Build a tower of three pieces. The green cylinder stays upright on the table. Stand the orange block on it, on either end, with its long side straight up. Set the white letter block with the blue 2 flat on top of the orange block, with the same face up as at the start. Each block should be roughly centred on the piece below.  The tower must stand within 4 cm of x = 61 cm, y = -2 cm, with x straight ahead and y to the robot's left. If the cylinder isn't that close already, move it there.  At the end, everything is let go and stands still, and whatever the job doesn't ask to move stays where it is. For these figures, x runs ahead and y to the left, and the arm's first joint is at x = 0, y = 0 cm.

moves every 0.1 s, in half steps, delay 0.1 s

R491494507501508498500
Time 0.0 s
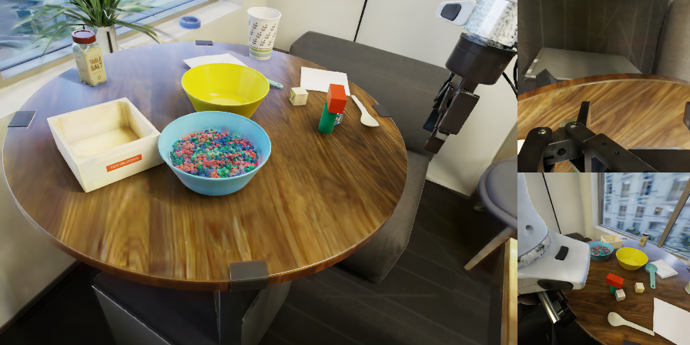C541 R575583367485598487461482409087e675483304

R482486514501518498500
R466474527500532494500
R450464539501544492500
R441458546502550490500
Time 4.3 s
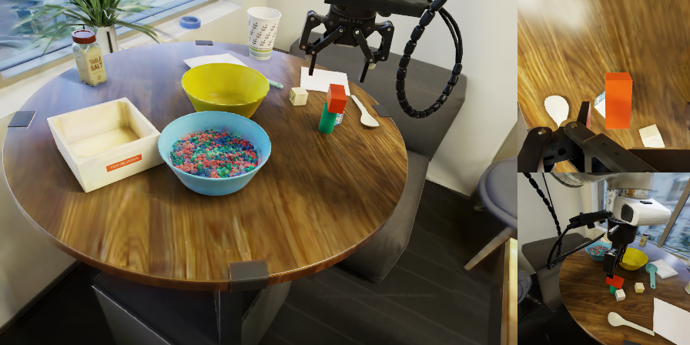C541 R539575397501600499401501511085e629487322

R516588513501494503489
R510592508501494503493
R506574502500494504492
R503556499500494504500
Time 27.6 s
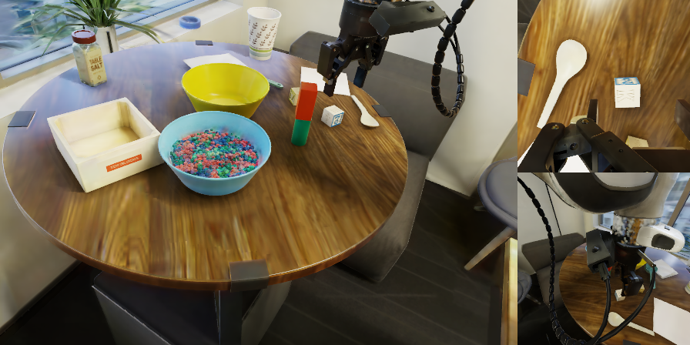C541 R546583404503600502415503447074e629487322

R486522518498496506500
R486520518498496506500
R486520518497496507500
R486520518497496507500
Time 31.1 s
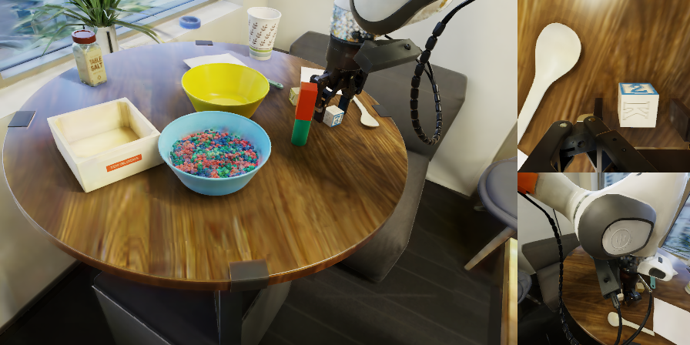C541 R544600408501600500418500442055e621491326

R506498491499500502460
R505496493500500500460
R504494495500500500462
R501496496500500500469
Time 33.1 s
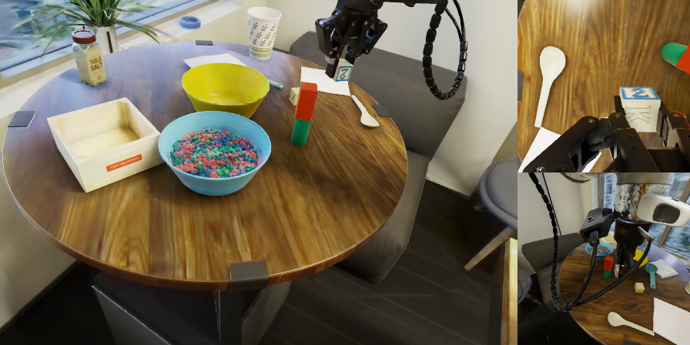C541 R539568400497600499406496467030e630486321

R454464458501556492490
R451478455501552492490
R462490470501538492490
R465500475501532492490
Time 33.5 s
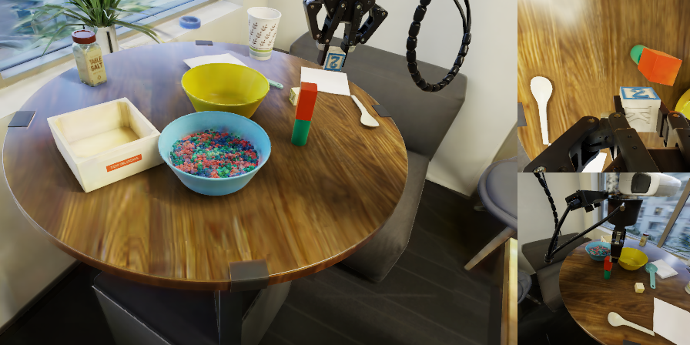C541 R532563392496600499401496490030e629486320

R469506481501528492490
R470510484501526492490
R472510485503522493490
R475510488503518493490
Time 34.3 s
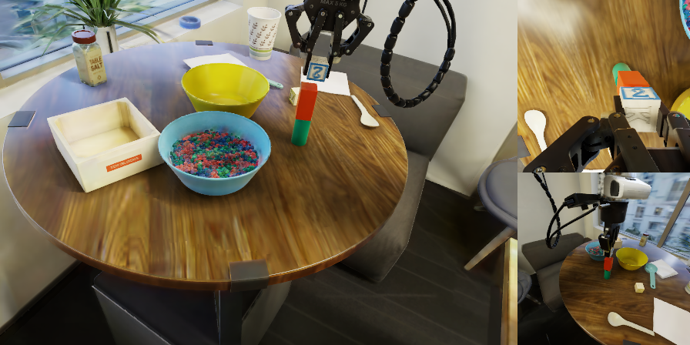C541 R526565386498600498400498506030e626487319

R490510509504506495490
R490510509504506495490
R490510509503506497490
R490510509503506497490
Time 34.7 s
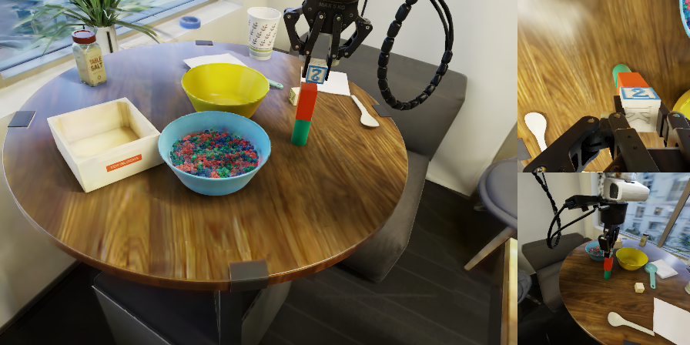C541 R526566386499600498400499507030e626487319

R490510509503504497490
R490510509503504497490
R490512509503504497490
R490510509503504497490
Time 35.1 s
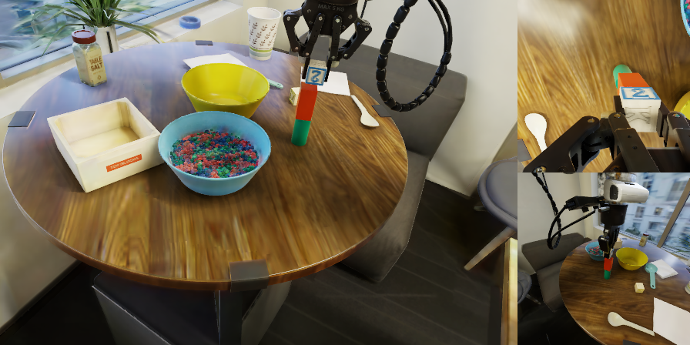C541 R526567386499600498400499507030e626487319

R490508509503504497490
R490506509503504497490
R490506509503504497490
R490506509503504497490
R490504509
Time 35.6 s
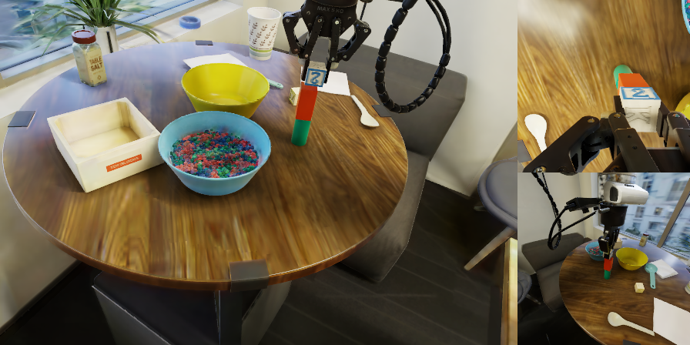C541 R526568386499600498400500508030e625488319

R491502507
R493500506
R499498504
hold
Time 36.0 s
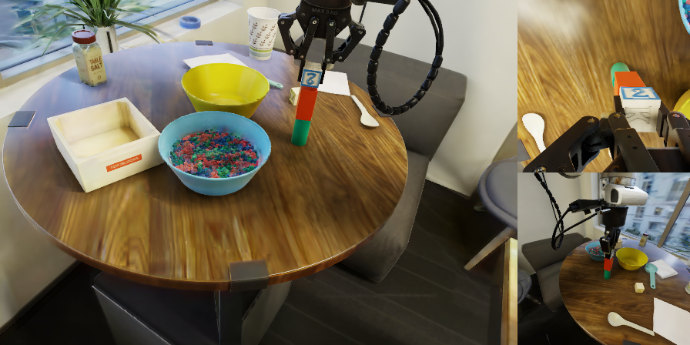C541 R524568387500600500400500509030e623488319

R504498501
R504498500
R505500498
R505500498
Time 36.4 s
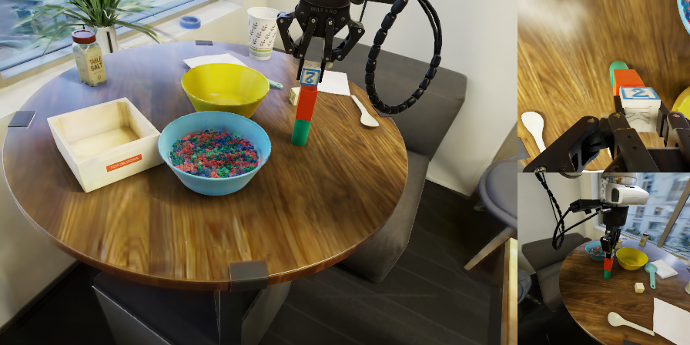C541 R524568387500600500400500509030e623488320

R503500497
R503500497
R504500495
R504500495
R503500497
R503500497
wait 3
R503502499
R502504501
R502506501
R504510501499500497490
R504512501
R502514501
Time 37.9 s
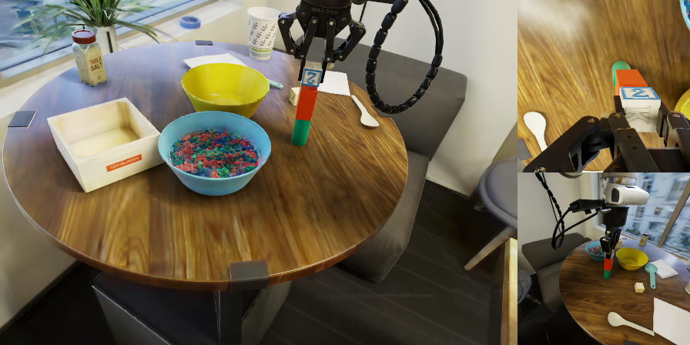C541 R525568387501600499400501509030e623488320

R499512502
R499512502
R499512502
R497510501
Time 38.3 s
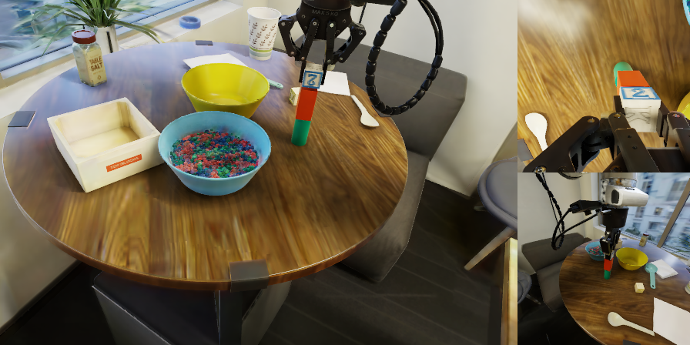C541 R525569387502600499400502509030e623489320

R497510503
R497510503
R497510503
R497510503
R497508503500500500525
R497504503500500500525
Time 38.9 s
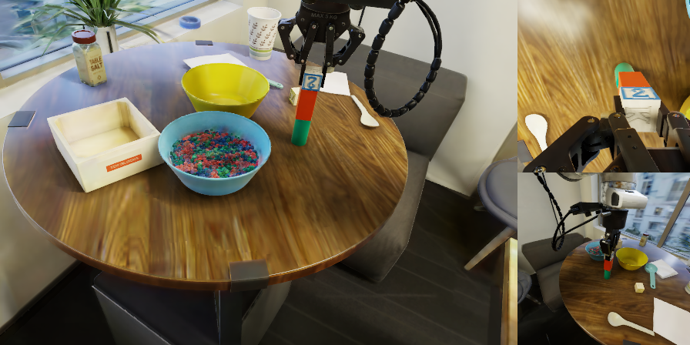C541 R525570387502600499400503509030e622489320

R497504503500500500525
R497502503500500500518
R497500503502500501510
R497496503
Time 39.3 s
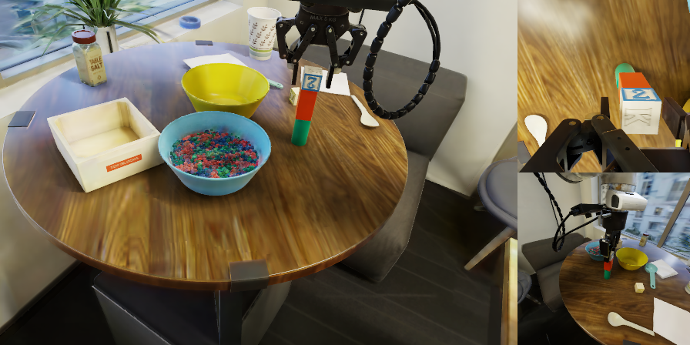C541 R525571387503600499400503509056e622489320

R497496503
R497496501
hold
hold
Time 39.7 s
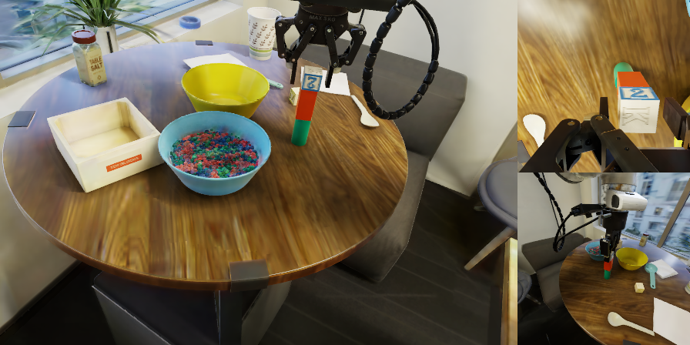C541 R525571387502600499400502509056e622489320

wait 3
R500484500500500500513
R501472498500500500513
R501442498498500499524
R506418496498500499516
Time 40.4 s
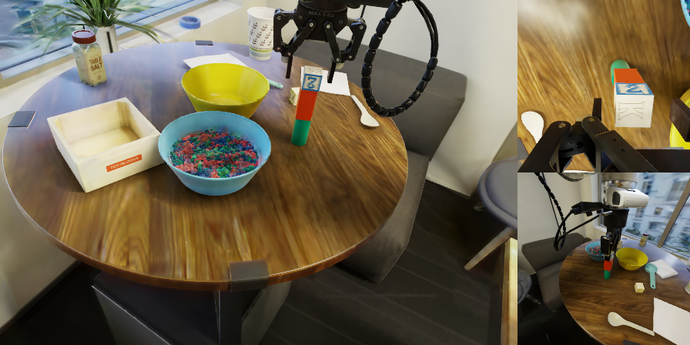C541 R524568388501600500400501509069e622489320

R509404495497500497518
R510402495497500497511
R512432496
R510464497
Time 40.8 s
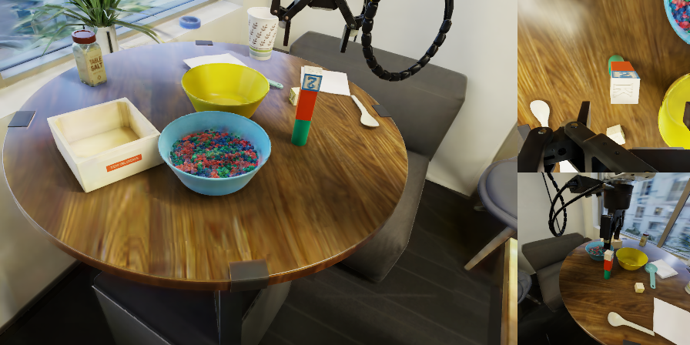C541 R524554388501600500400501509086e623489320

R512490498
R512502498
R512504498
R510504497
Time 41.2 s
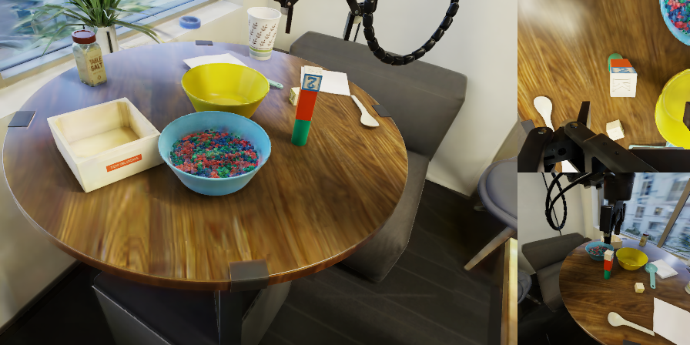C541 R524553387501600500400501509086e623489320

R507502498
R504502501
hold
hold
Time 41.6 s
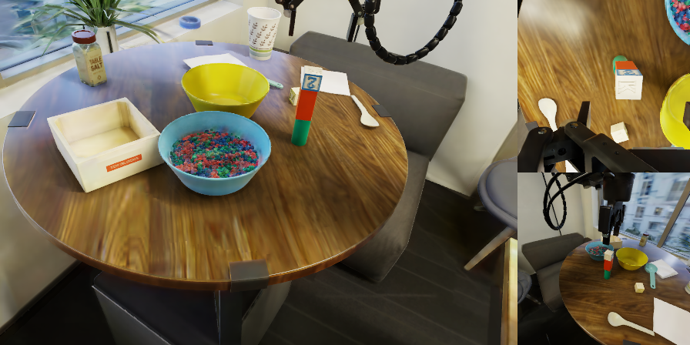C541 R525553387503600499400503509086e623489320

hold
hold
hold
hold
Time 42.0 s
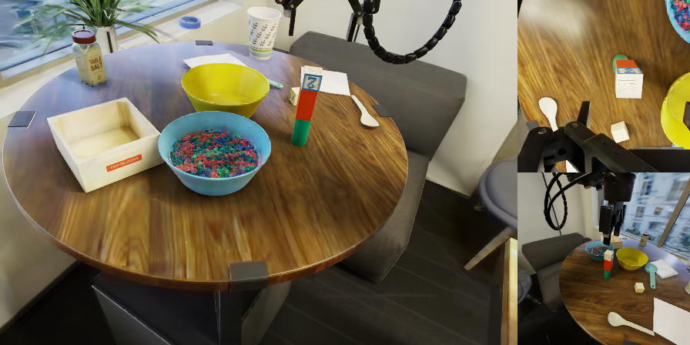C541 R525553388503600499400503509086e622489320

hold
hold
hold
hold
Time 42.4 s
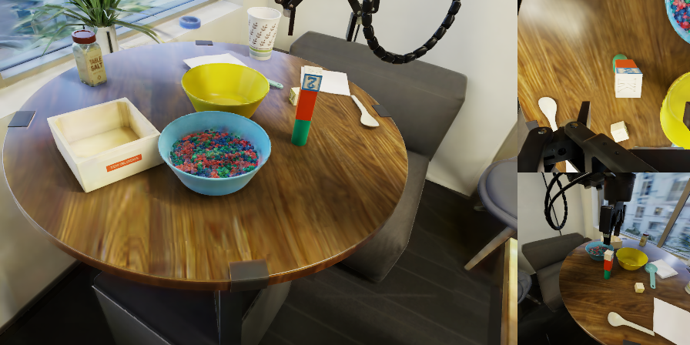C541 R525553388503600499400503509086e622489320

hold
hold
hold
hold
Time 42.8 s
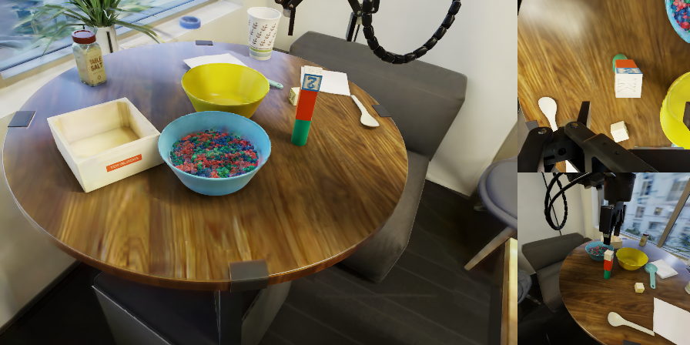C541 R525553388503600499400503509086e622489320

hold
hold
hold
hold
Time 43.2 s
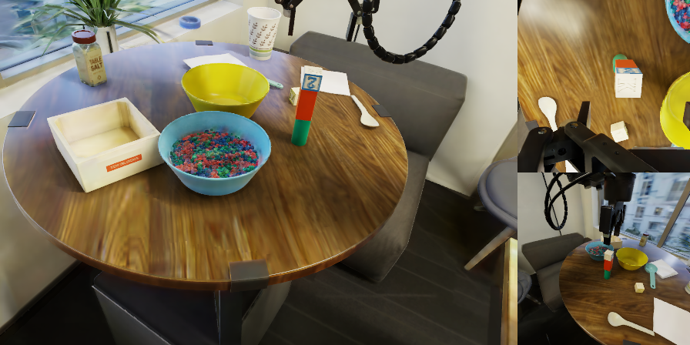C541 R525553388503600499400503509086e622489320

done
